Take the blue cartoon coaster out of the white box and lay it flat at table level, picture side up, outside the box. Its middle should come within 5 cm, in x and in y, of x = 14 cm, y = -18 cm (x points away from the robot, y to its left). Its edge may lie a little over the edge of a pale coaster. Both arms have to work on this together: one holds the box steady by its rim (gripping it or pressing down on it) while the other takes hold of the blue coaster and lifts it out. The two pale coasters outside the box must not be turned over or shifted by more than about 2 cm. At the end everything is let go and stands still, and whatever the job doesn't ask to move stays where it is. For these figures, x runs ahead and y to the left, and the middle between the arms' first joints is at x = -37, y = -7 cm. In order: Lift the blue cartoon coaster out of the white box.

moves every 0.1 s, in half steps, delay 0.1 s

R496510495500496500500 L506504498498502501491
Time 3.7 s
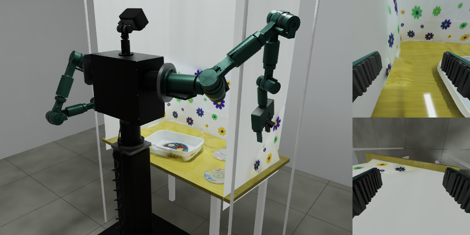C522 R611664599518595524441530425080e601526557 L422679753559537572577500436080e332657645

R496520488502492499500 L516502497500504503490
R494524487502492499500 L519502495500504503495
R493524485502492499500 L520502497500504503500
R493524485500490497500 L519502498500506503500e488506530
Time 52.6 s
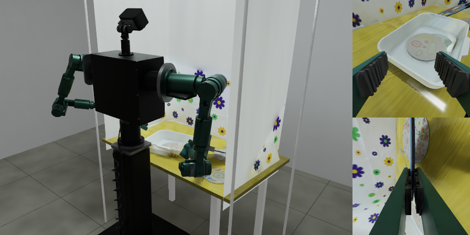C522 R552715667537549579478587456005e534674537 L451705729586550508509500400062e321655700

L496498498500500500518
Re518502503 L496496498500500500518
Re518502503 L497496500500500500510
L497496500
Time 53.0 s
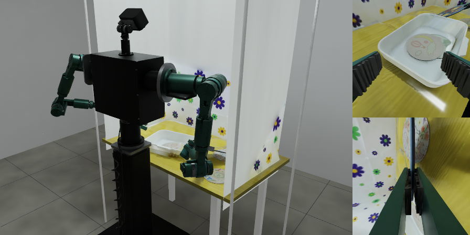C522 R552715667537549579478587456005e535675538 L451705729586550508509500400080e320654699

L497496500
L496498498
L496498498
L497496500
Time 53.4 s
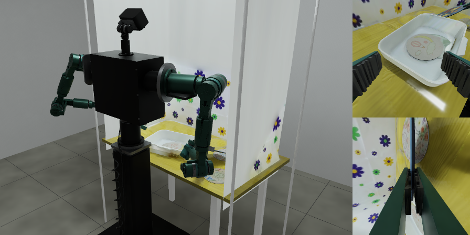C522 R552715667537549579478587456005e536675538 L450704729586550507509500400080e319654699

L497496500
L497496500
Re513500503 L496496498
Re514500504 L496498498
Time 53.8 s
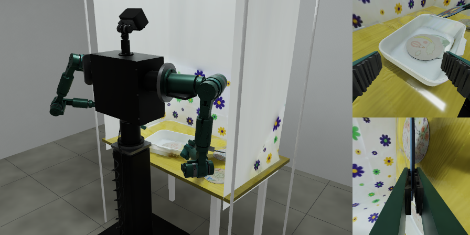C522 R551715667537549579478587456005e536675538 L449703729586550507509500400080e319653699

L497498500
hold
hold
hold
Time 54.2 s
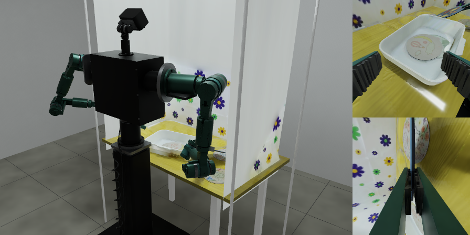C522 R552715667537549579479587456005e537675538 L449703729586550507509500400080e318653699

hold
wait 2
R497508500
R494518499
R496518501
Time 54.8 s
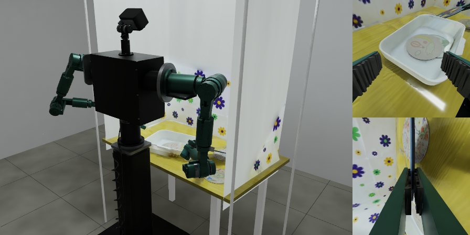C522 R551716667537549579478587456005e538675538 L449703729586550507509500400080e318653699

R498514501
R500506500499498498514
R500500500499498498506
hold
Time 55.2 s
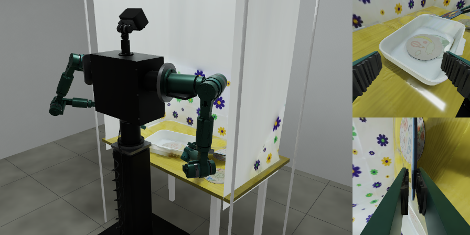C522 R551718667537549579479587455013e538675538 L449703729586550507509500400080e318653699

hold
hold
hold
hold
R497512497498500501511
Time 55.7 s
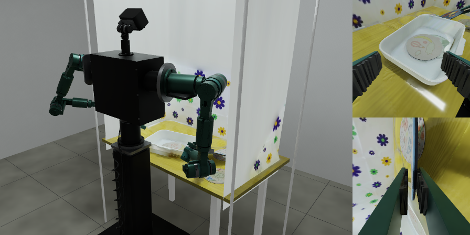C522 R551718667537549579479587455011e538675538 L449703729586550507509500400080e318653699

R498522494495500504511
R498522494
R498520494496502501509
R498518494496500501509
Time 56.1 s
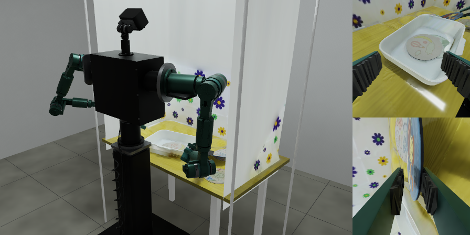C522 R551723666536552578478585453027e538675538 L449703729586550507509500400080e318653699

R499516496497500503500
R497516497
R499510498498500501500
R499508498496500501508
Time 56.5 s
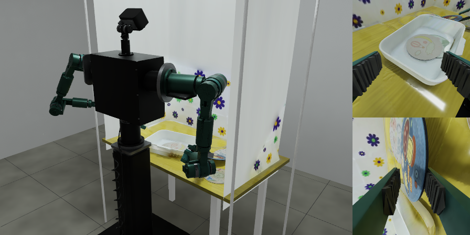C522 R551726665535554576477584451031e538675539 L449703729586550507509500400080e318653699

R499510498496500501508
R499510498e511500504
R499510498e513500503
R499510498498500501500
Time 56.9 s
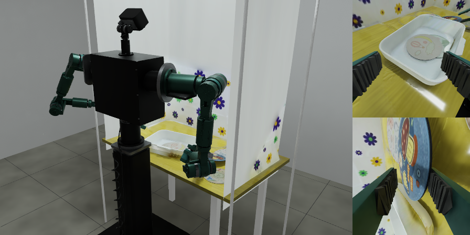C522 R549727665534555576476583450039e538675540 L449703729586550507509500400080e318653699

R502508499
R500506500
R500504500
R499504498497500500507
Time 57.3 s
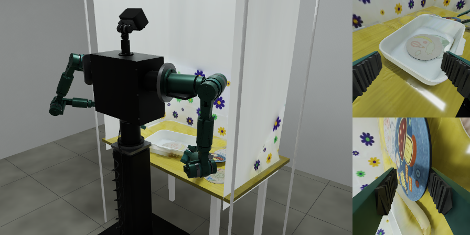C522 R550729665534556575475583449039e539675540 L449703729586550507509500400080e318653699

R499504498497500500507
R500504500
R502506499
R499506498498500501500
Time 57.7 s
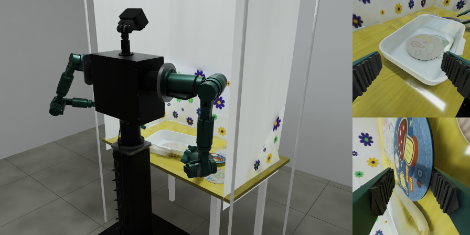C522 R550730665535557574475582448046e539675540 L449703729586550507509500400080e318653699

R499504498
R500504500
R500504500498500501500
R499504498
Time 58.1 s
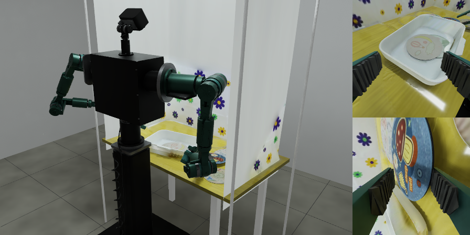C522 R550731664534558574475581447046e539675540 L449703729586550507509500400080e318653699

R500506497
R499506498
R500504500498500501500
hold
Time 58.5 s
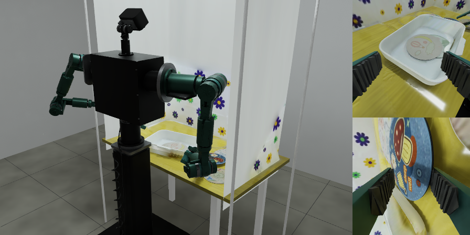C522 R550732664534559573475581447046e539675540 L449703729586550507509500400080e318653699

hold
hold
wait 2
R494502489
R487500480498500501500
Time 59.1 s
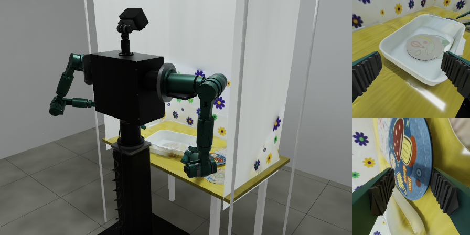C522 R550733664534559573475581447046e539675540 L449703729586550507509500400080e318653699

R489502486
R490498485
R490490478497500500500
R491492479
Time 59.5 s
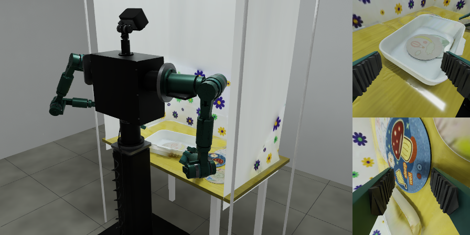C522 R547731660533560573475580446046e537674537 L449703729586550507509500400080e318653699

R491474479498500501510
R489454473500500500510
R487436474500500500515
R490424478500500500512
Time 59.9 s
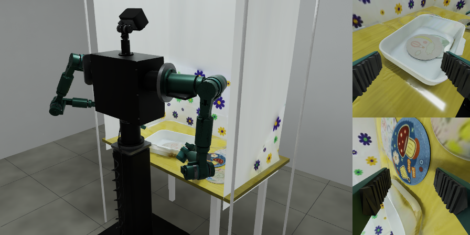C522 R545724655533561572474580445059e535674532 L449703729586550507509500400080e318653699

R491416482501502502518
R491414482500500503513
R494454489498500501505
R497492497
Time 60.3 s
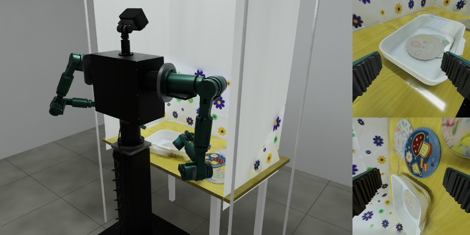C522 R544706651533560572474580445080e533673529 L449703729586550507509500400080e318653699

hold
hold
hold
hold
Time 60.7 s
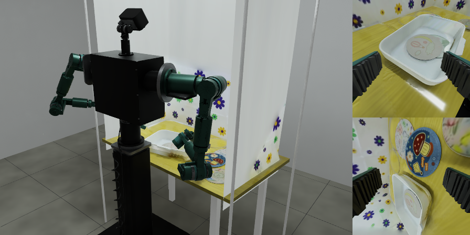C522 R543706651533561572474580445080e533673529 L449703729586550507509500400080e318653699

hold
hold
hold
hold
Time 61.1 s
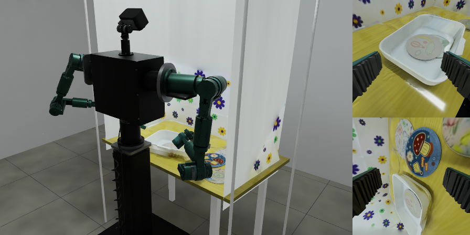C522 R543706651533561572474580445080e533673529 L449703729586550507509500400080e318653699

hold
hold
hold
hold
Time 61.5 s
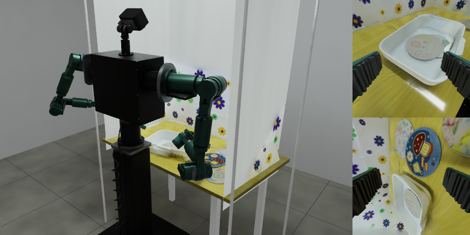C522 R543706651533561572474580445080e533673529 L449703729586550507509500400080e318653699

hold
hold
hold
hold
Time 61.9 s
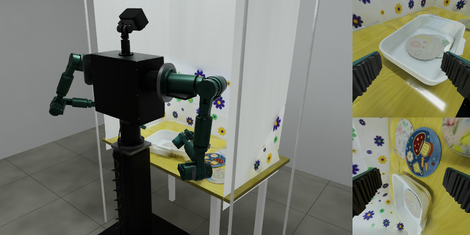C522 R543706651533561572474580445080e533673529 L449703729586550507509500400080e318653699

done
